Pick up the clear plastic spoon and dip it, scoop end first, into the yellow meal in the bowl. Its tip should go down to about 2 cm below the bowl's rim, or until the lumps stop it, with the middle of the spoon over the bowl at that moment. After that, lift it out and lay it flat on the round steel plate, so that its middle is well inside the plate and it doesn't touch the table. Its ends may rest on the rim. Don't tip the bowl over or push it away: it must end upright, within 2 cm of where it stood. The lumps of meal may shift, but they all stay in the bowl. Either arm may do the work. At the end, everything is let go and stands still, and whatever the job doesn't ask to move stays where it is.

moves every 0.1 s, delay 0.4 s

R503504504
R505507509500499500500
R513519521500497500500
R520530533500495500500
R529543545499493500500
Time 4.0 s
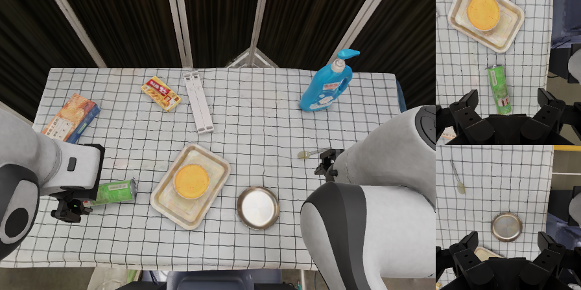C569 R560640276500600499499499400085e559556158 L436641278501600499498499400085e433556160

R535553553498492499500
R538558559497491498488
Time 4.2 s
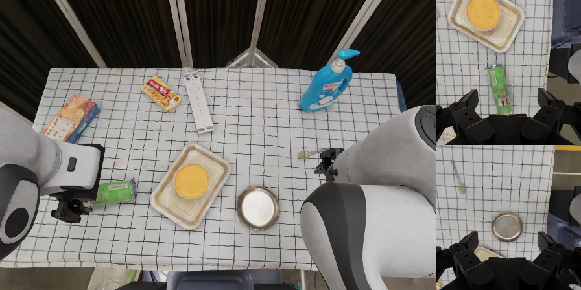C569 R561641277500600500499500400085e559556159 L436641278501600499498499400085e433556160

R539561561497490498488
R539563562497489498479
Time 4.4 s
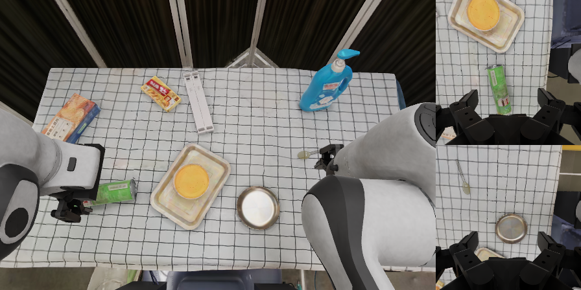C569 R563644281499600501501501400085e559554163 L436641278501600499498499400085e433556160

R539564562497489498488
R537566561497489498474
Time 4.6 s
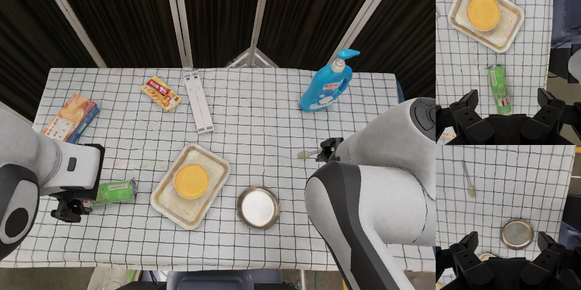C569 R567651287498600502504502400083e560551173 L436641278501600499498499400085e433556160

R535567560498490499484
R532570558498490500473
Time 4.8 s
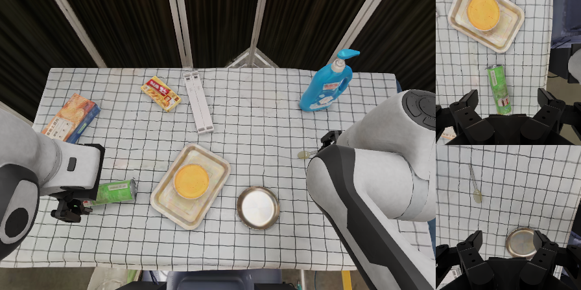C569 R572659295499600502509502400073e561549185 L436641278501600499498499400085e433556160

R530573556499490500481
R527574549499491500486
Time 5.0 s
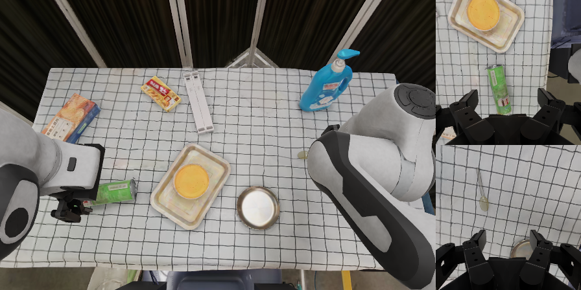C569 R578667303500600501514501401062e562549199 L436641278501600499498499400085e433556160

R523573543499491501495
R516564533499493501500
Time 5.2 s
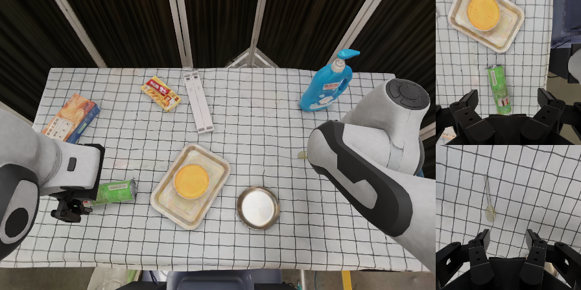C569 R583676311501600501519500402048e563551212 L436641278501600499498499400085e433556160

R510554525500495501500
R505539518500497501500
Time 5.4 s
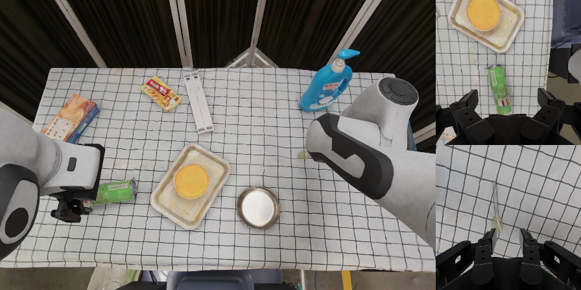C569 R587686318501600500524500403034e564555224 L436641278501600499498499400085e433556160

R501528512
R500517509
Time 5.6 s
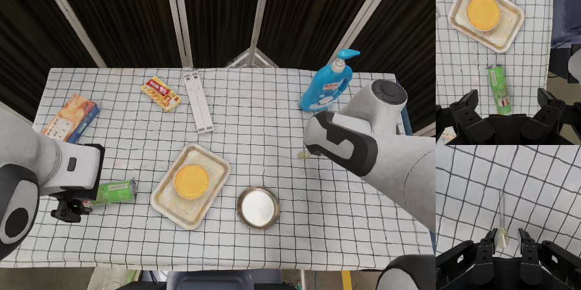C569 R591695322502600500527499404030e565560234 L436641278501600499498499400085e433556160

R499510507
R499506505
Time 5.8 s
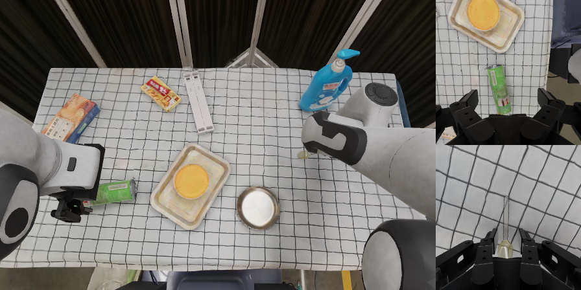C569 R593703325502600499530499405030e566564241 L436641278501600499498499400085e433556160

R499505504
R499505504
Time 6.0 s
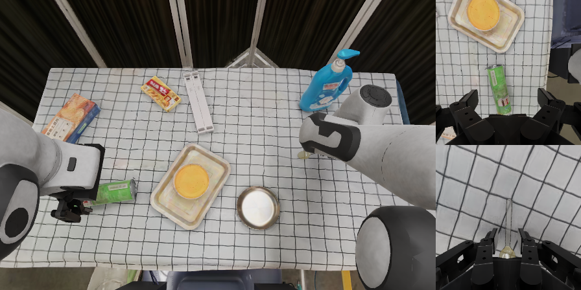C569 R593707326502600499530498405030e567566244 L436641278501600499498499400085e433556160

R499506503
R499506503
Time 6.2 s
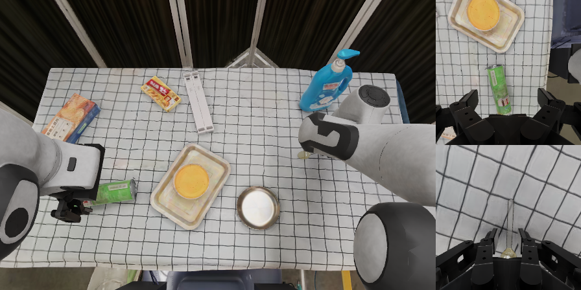C569 R593707327502600499530498405030e567567245 L436641278501600499498499400085e433556160

R499506503
R499506503
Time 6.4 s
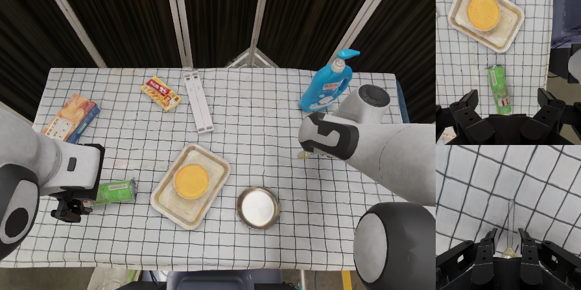C569 R593707327502600499531498405030e567567245 L436641278501600499498499400085e433556160

R499506503
R500506502
R500504502
R500503501
hold
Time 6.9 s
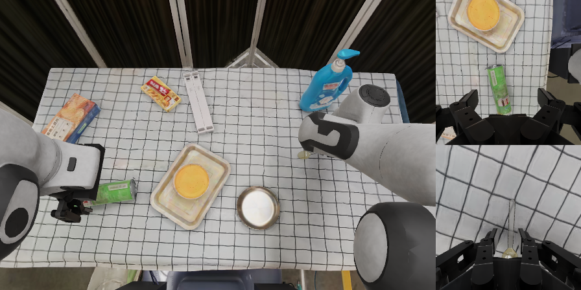C569 R593708327502600499531499405030e567567245 L436641278501600499498499400085e433556160

hold
hold
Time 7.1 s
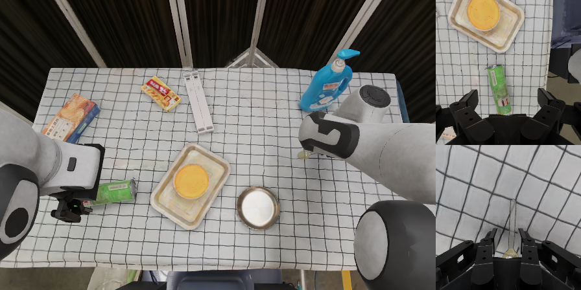C569 R593708328501600499531499405030e567568246 L436641278501600499498499400085e433556160

hold
R499502498500501500500
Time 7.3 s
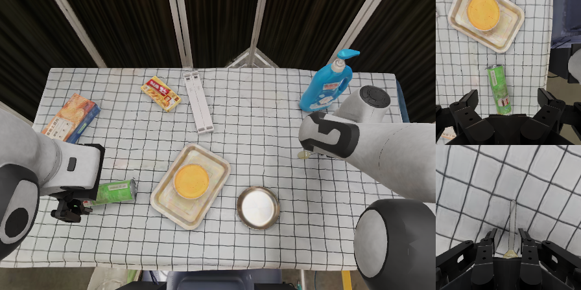C569 R593709328501600499531499405030e568568246 L436641278501600499498499400085e433556160

R498505496500502500500
R498505495
R498507494500503500500
R497507493500504500500
R497507492500504500500
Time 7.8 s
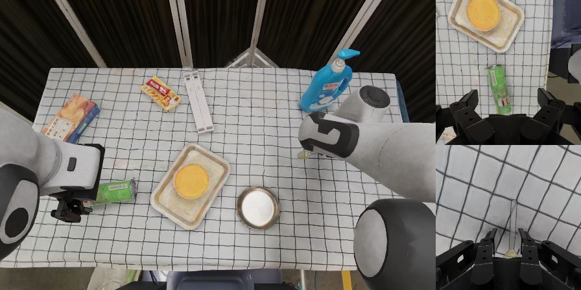C569 R593709328501600500531499405030e568568246 L436641278501600499498499400085e433556160

R497506492500503500500
R497506493
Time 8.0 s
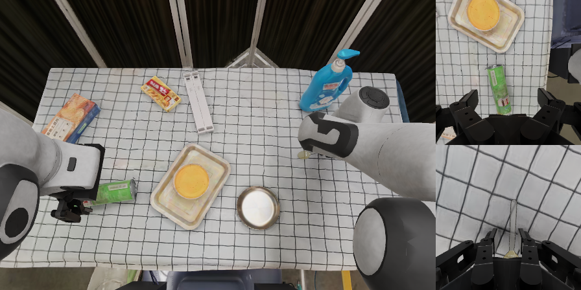C569 R593710328501600500530499405030e568569246 L436641278501600499498499400085e433556160

R498503494
R498502495
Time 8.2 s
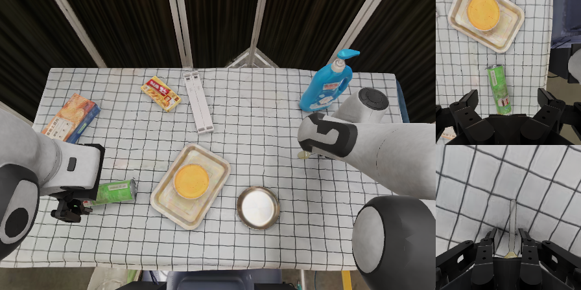C569 R593711327500600500529500404030e568569247 L436641278501600499498499400085e433556160

R498500495
R498500495
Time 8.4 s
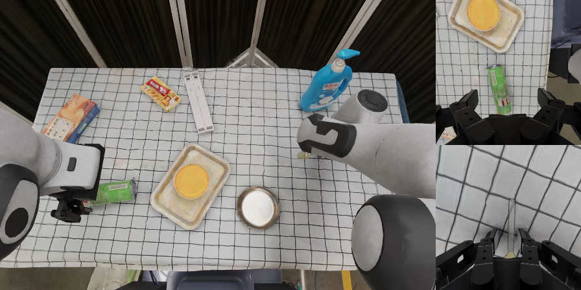C569 R592712327500600500529500404030e568569247 L436641278501600499498499400085e433556160

R498500495
R498500495
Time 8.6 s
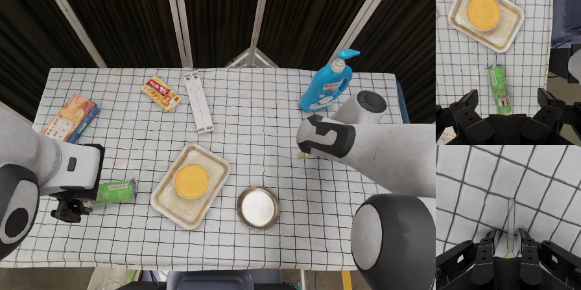C569 R592713327500600500529500404030e568570248 L436641278501600499498499400085e433556160

R498500495
R498500495
R498500495500502500470
R498500495500502500470
R498501496500501500474
R496501501500501500483
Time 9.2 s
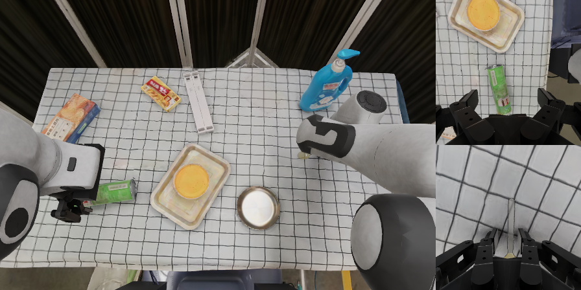C569 R592713327500600500529500404030e568570248 L436641278501600499498499400085e433556160

R496501501500500500491
R497502500500500500491
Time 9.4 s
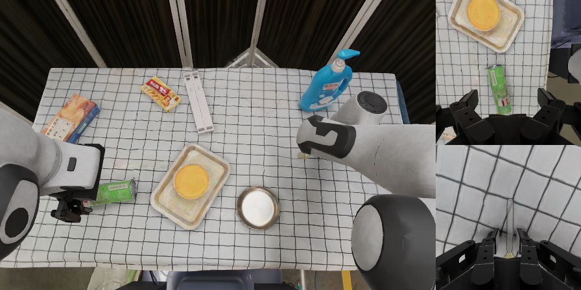C569 R593712326500600500528500404022e568569247 L436641278501600499498499400085e433556160

R498502500500500500491
hold
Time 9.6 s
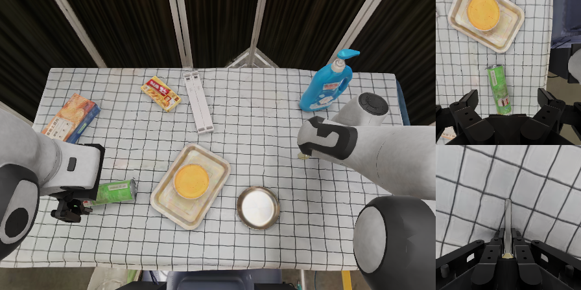C569 R593712325500600500527500404009e568569247 L436641278501600499498499400085e433556160

hold
hold
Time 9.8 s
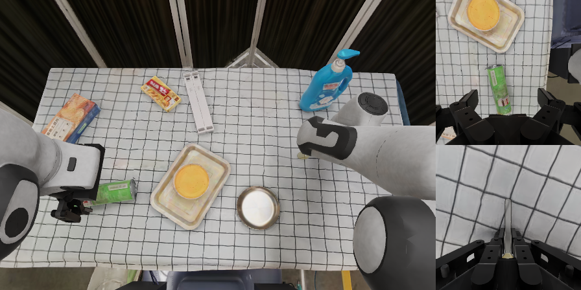C569 R592712326500600500527500404009e568569247 L436641278501600499498499400085e433556160

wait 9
R498495499499501499491
R497488499
R488471495498505496491
R478454491497508492491
R462442482494514486491
R449436475492518482491
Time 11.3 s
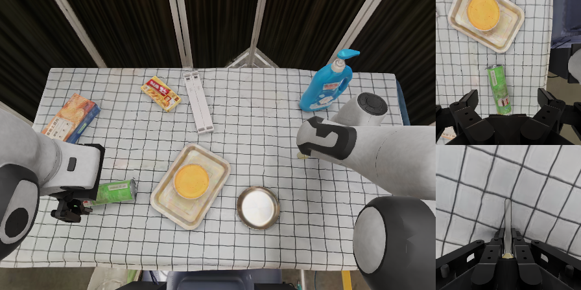C569 R592712326500600500527500404009e568569247 L436641278501600499498499400085e433556160

R440440468492522479491
R437447464492524478491
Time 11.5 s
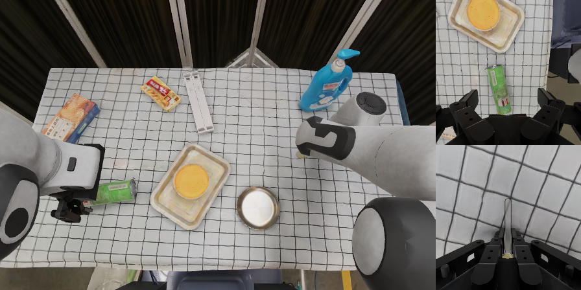C569 R591711326501600500523500403009e566568246 L436641278501600499498499400085e433556160

R439455463492525477491
R442461464492525476491
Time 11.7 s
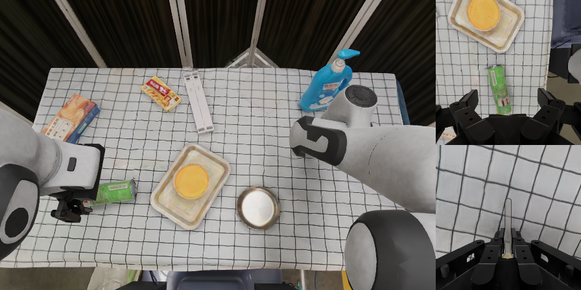C569 R585704325507600497516496401009e562565242 L436641278501600499498499400085e433556160

R444465467493525475491
R443467472493524475491
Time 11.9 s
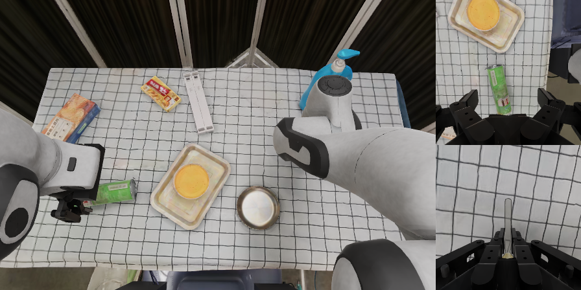C569 R573697322515598491504490401009e556561237 L436641278501600499498499400085e433556160

R441470475493524475491
R440473478493523474491
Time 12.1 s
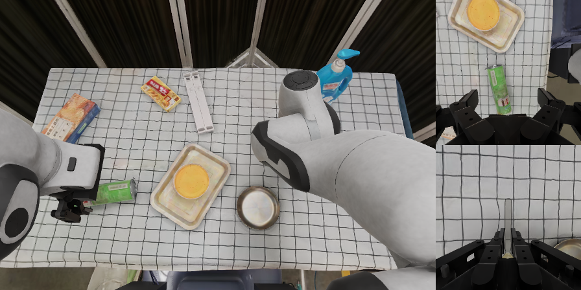C569 R561692316522596484491486402009e552559233 L436641278501600499498499400085e433556160

R436479479493524475491
R432484480493524476491
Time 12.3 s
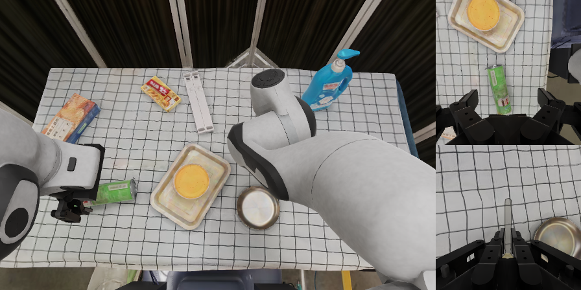C569 R550688310529592476476482404009e548558231 L436641278501600499498499400085e433556160

R429488480492524477491
R428489481492524477491
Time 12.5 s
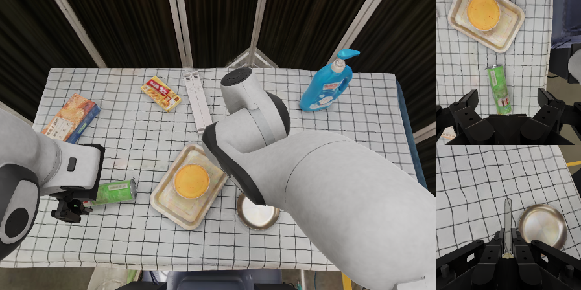C569 R540684305536588469464482409009e543559231 L436641278501600499498499400085e433556160

R429492482492524477491
R430494484493523478491
